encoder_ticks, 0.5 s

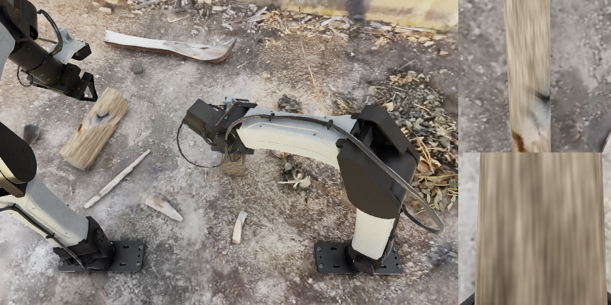R joints 57 111 81 -47 29 60, 293 -16 75, 52 -11 -85, -13 -99 5, 60. L joints 14 102 99 -77 8 34, 361 378 188, 22 -9 -97, -34 -94 1, 89. Camera -80 -6 711, 46 1 -89, 1 -100 -1
2691,3311,2967,1517,2380,2726,60,2208,3206,3178,1177,2135,2429,89

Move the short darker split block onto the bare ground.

2689,3294,2975,1526,2408,2720,50,2208,3206,3178,1177,2135,2429,88
